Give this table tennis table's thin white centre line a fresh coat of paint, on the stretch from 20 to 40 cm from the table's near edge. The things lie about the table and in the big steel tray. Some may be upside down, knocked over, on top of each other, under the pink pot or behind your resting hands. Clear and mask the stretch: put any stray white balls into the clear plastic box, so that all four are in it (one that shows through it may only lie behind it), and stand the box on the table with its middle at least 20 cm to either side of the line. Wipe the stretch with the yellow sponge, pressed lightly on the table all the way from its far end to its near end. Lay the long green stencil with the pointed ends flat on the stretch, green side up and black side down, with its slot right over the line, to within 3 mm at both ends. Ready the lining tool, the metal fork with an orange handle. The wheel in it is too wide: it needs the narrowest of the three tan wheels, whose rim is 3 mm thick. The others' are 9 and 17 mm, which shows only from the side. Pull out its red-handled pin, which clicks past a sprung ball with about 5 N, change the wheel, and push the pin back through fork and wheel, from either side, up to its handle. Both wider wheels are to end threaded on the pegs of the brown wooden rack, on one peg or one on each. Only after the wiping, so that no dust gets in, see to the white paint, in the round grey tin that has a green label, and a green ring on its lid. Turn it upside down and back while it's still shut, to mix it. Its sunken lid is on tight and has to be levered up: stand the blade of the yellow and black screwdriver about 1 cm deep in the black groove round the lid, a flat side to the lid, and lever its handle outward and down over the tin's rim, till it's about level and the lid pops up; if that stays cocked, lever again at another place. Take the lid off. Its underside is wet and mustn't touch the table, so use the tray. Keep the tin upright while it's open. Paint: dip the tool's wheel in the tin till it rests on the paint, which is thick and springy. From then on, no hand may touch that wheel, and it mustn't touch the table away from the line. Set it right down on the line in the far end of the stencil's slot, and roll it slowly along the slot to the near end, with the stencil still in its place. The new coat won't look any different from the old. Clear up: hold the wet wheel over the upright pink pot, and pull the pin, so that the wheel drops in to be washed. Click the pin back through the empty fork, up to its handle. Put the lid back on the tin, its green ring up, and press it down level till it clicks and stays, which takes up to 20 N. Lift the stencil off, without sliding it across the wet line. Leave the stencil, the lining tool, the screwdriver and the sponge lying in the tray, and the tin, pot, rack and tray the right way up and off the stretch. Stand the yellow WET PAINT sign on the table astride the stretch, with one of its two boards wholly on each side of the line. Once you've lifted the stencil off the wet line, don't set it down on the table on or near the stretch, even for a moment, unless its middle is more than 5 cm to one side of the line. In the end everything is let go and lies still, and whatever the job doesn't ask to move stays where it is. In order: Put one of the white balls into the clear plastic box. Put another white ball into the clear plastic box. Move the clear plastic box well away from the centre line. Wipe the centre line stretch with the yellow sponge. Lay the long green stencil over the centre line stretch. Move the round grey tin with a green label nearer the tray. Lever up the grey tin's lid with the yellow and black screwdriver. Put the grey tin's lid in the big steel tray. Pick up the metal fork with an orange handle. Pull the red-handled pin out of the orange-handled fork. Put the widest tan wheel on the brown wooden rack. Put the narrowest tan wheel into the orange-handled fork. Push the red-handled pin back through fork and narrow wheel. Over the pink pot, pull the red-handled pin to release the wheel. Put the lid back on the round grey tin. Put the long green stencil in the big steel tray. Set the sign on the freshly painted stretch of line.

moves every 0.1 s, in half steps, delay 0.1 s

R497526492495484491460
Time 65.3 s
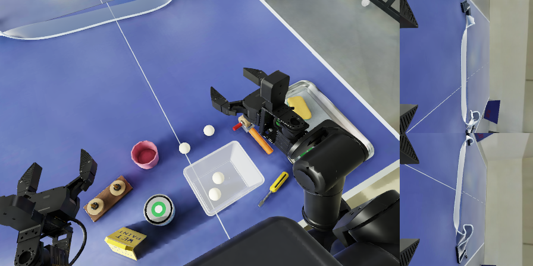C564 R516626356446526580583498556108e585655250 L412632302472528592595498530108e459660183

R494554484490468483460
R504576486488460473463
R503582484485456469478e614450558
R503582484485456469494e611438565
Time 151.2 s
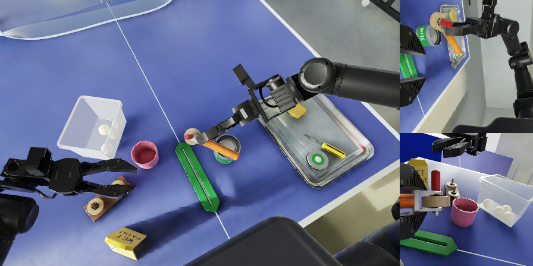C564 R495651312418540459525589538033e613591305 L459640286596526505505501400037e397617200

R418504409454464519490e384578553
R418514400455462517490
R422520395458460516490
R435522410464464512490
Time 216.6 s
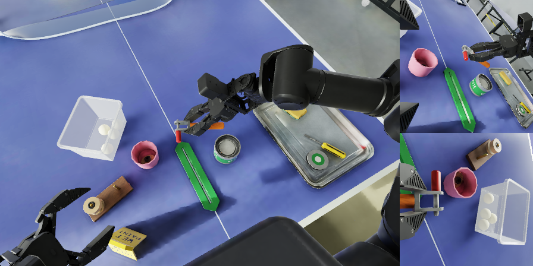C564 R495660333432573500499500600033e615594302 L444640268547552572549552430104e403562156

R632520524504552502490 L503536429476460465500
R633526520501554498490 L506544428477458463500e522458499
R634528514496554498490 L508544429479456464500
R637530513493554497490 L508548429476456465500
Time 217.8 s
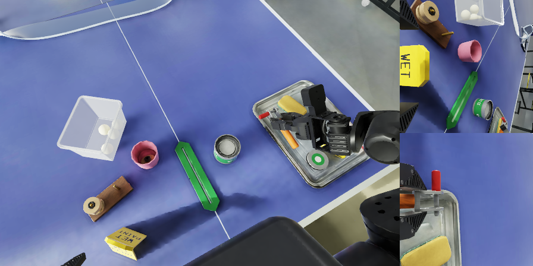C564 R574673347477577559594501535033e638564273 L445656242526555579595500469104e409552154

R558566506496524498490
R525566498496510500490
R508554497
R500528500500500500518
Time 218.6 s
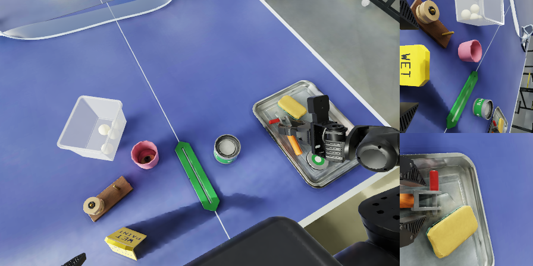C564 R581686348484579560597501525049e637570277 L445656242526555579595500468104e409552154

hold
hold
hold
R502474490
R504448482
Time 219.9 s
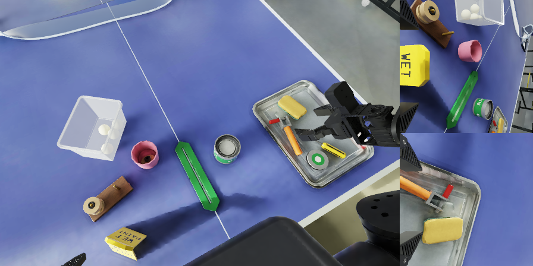C564 R588664339473585544569485571092e633543261 L445656242526555579595500468104e409552154

R530472487498446475500
R528476486498448475500
R523486482499446478500
R523492482498446479500
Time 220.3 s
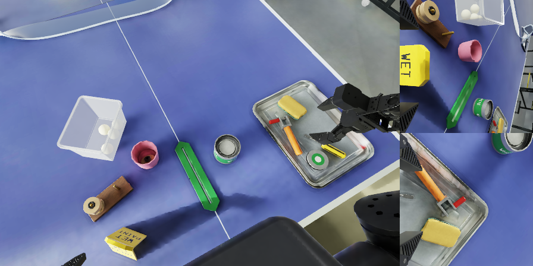C564 R593659335472591530526477594092e628536259 L445656242526555579595500468104e409552154

R523500478496446479500
R522506475496446479500
R517512472498446479500
R515518472498446479500
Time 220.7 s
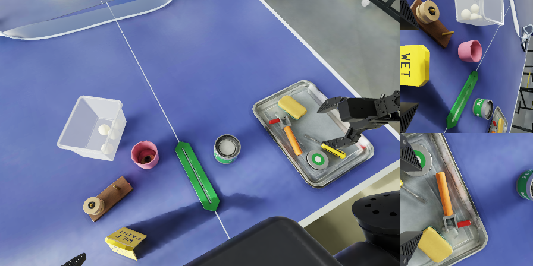C564 R597660330476595518489479597092e627534260 L445656242526555579595500468104e409552154

R512526468496444480500
R511530466496444480500
R509534465495444482500
R507534464495444482500
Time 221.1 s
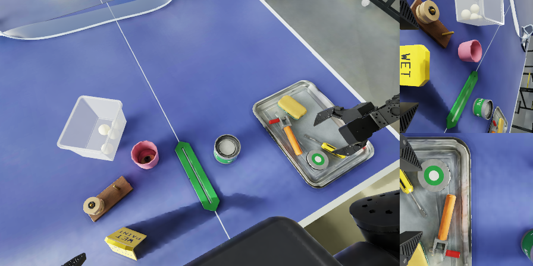C564 R600667322486599506444487582092e626536265 L445656242526555579595500468104e409552154

R509536465497444481500
R507534464497444481500
R502530466496452485500
R500526470495458487500
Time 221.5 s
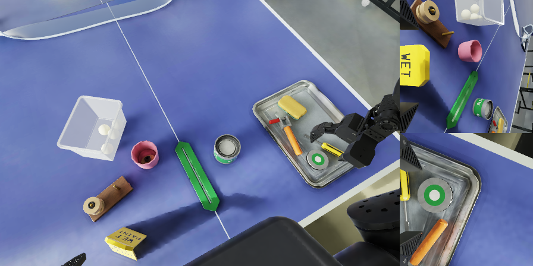C564 R603674315499600501416498555092e626538270 L445656242526555579595500468104e409552154

R498516484496476494500
R494506493498492499500
hold
R497498503
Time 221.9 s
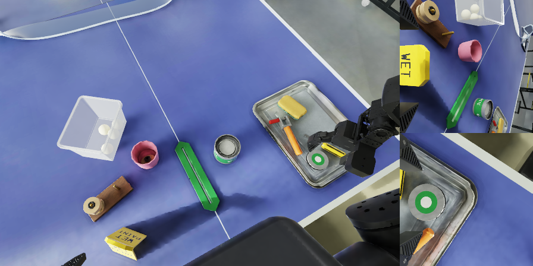C564 R603676313502600500411502546092e626539273 L445656242526555579595500468104e409552154

R497498501
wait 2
R497522501
R497546501
R495558496
R500556496
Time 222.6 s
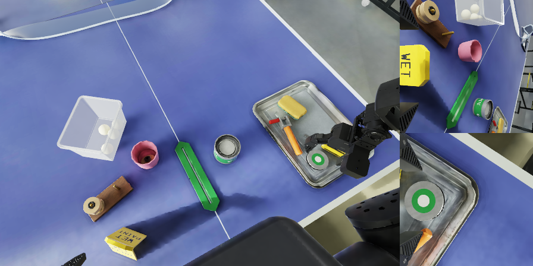C564 R602683313502600500411501545092e627543276 L445656242526555579595500468104e409552154

R499532497499502502465
R499512497499502502465
R502502501500500500471
R500500500500500500487
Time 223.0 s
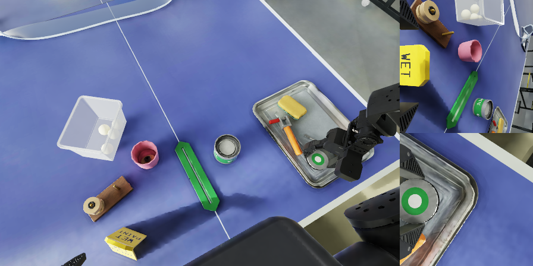C564 R602687313501600500411501546071e628546278 L445656242526555579595500468104e409552154

R500500500500500500487
R500500500500500500487
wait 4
R500472500
R500444500
R482426529505512509490
R464424552510524517490
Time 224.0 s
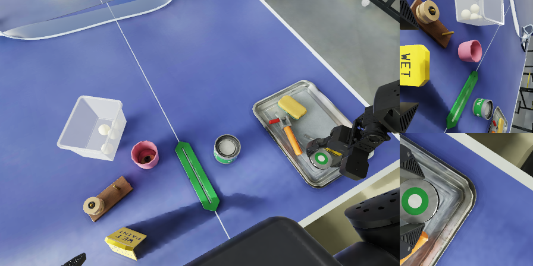C564 R601678313499600499413499549071e627542275 L445656242526555579595500468104e409552154

R450440578515536526490
R441456592516544533490
R436464594515546535490
R437466592515546535490
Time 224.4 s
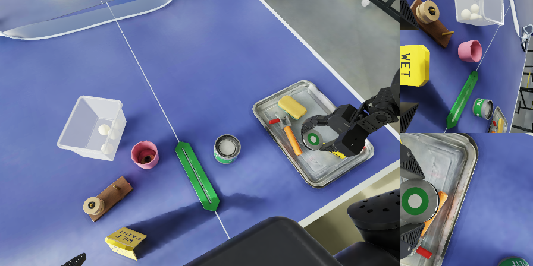C564 R589668329479597512433477571071e628541271 L445656242526555579595500468104e409552154

R436468590515546535490
R437468588513548534490
R435470581509548535490
R432472579507548534490
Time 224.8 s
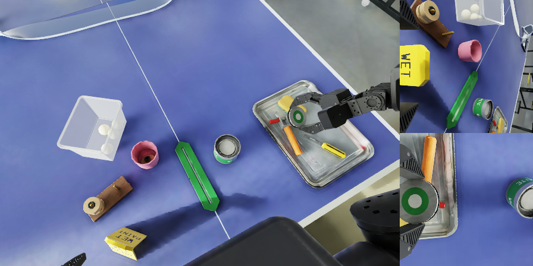C564 R577662347464588530470458586071e631546271 L445656242526555579595500468104e409552154

R433476575506550531490
R433476571501550531490
R435482561496548529490
R438486555492548527490
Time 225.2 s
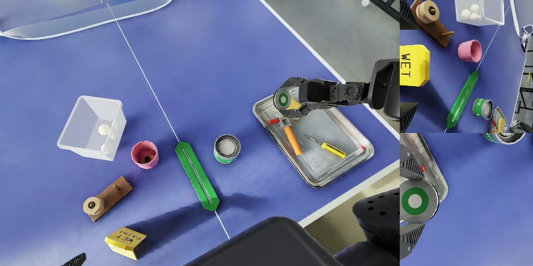C564 R568659360461581544508455589071e633554274 L445656242526555579595500468104e409552154

R430490539485548524490
R422490527479548521490
R400486493472540514490
R393486470469532506490
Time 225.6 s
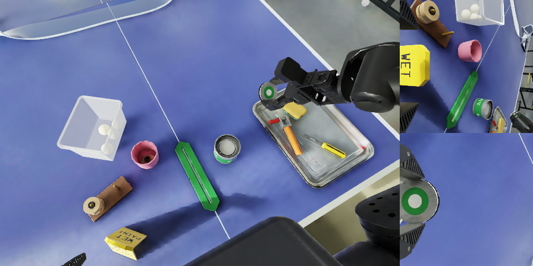C564 R555661365469584545549474583071e632572285 L445656242526555579595500468104e409552154

R415478475480516506490
R416482458478504501490
R421492432470504489490
R395498402466490489490
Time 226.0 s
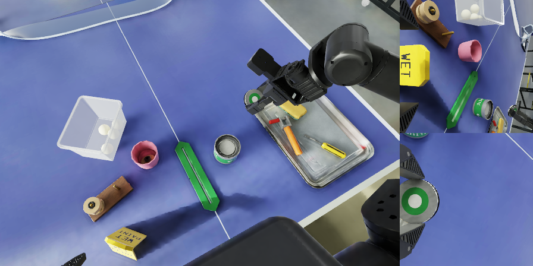C564 R540660353476593530556488582071e620593299 L445656242526555579595500468104e409552154

R416504399468482479490
R433516389471472472490
R452522391476466470490
R467522407482470472490
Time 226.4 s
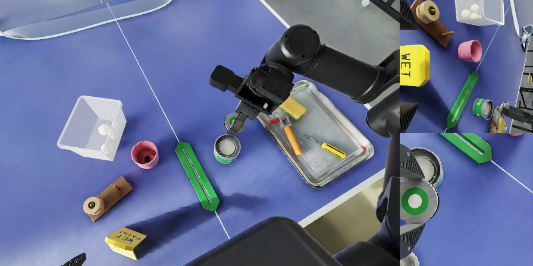C564 R526664330491599506540498592071e601597312 L445656242526555579595500468104e409552154

R474518425484474477490e432460533
R488508464492486488490e463468519
R496496498502496496490
R500496504
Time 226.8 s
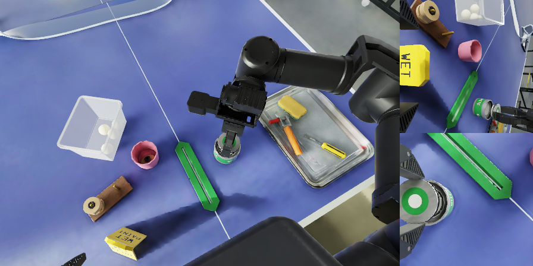C564 R523666321500600498530502596071e591593317 L445656242526555579595500468104e409552154

hold
hold
R502512501
R502526501
R502532496
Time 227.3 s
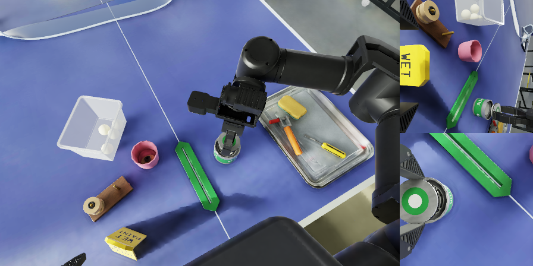C564 R523668322500600499530501595071e591593317 L445656242526555579595500468104e409552154

R500528496
R497524497e497498501
R497520497e499492502
R501508503501500498514
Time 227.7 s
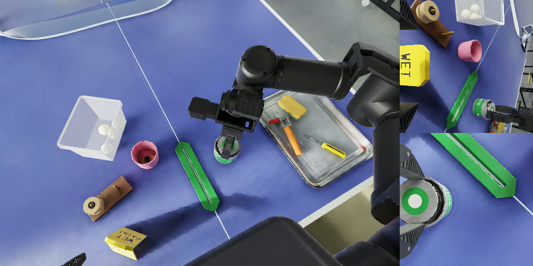C564 R523673321500600498530502595071e591596316 L445656242526555579595500468104e409552154

R502504501500500500513
R500500500500500500511
R498500499500500500505
hold
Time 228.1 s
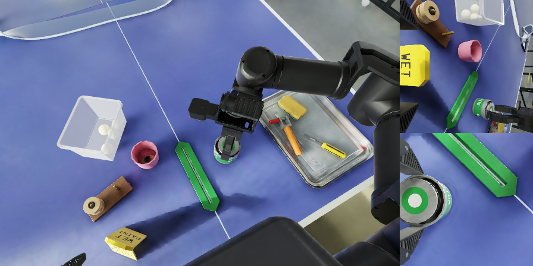C564 R524674321501600499530501595083e591595316 L445656242526555579595500468104e409552154

hold
hold
R498480499
R500462500
R498468504502500501460
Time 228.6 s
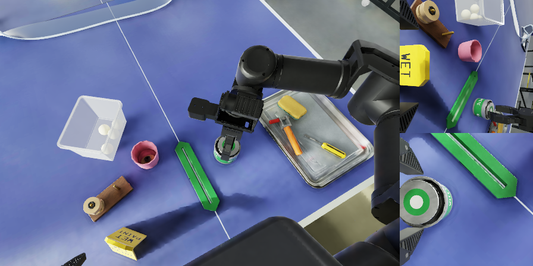C564 R523671320501600498530502595083e591594317 L445656242526555579595500468104e409552154

R500486504502500501460
R503498499500500500462
R503500499498500499481e501482503
R501500498498500499492e501482503
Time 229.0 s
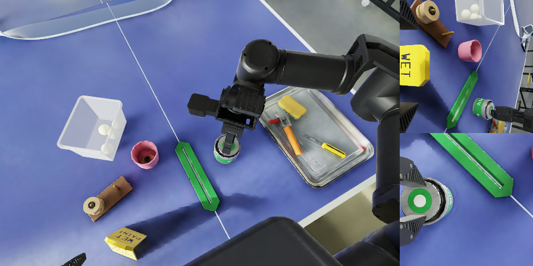C564 R523669320500600498530502595041e591591317 L445656242526555579595500468104e409552154

R502498505
hold
hold
R501508498
R501516498
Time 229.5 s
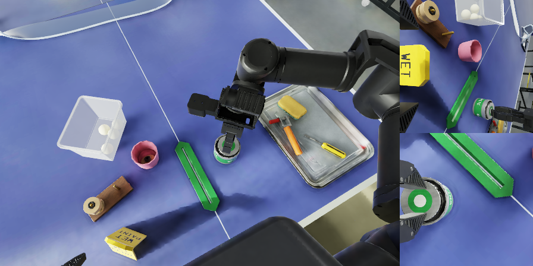C564 R524669321501600499530501595039e591590317 L445656242526555579595500468104e409552154

R501518498
R499518497
R499516497
R501514498e502490501
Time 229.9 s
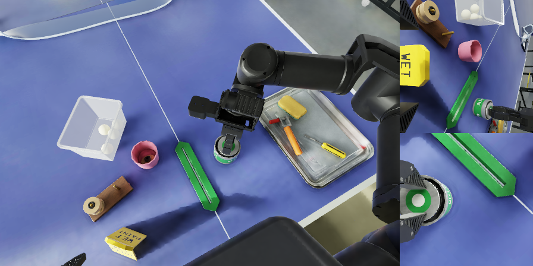C564 R523672321500600499530501595039e591591317 L445656242526555579595500468104e409552154

R503514497e504484502
R509514495
R508516497
R510518498
